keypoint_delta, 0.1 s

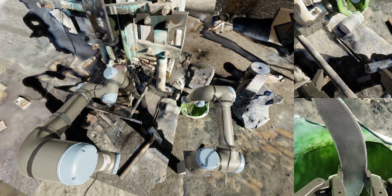R 638 1341 781, 43 90 -2, 3 -3 -100, 31. L -78 792 566, 44 88 18, 44 -3 -90, 88. Camera 1502, -1 84 55, 100 1 0

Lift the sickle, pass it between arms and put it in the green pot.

R500500500501500475499502525 L500500500498500504502500496
